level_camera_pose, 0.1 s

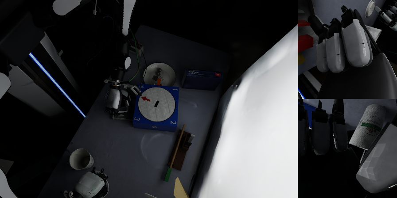R -219 891 -6, -29 94 19, -56 -1 -83, 89, tips 39 129 73, 44 12 81, 26 77 10, 41 75 -2, 54 74 -18. L -114 903 354, 0 100 7, -44 6 -90, 40, tips 39 -103 76, 40 -37 80, 23 -72 14, 36 -75 1, 53 -72 -12. Camera 948, 0 91 41, 100 0 0
R445723248471594519444499417089t500500500i500500500m500500500r500500500l500500500 L472726338500600507456506410040t500500500i500500500m500500500r500500500l500500500

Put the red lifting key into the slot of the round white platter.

R445723248471594519444499417094i500501500 L473719339497599511463509407000
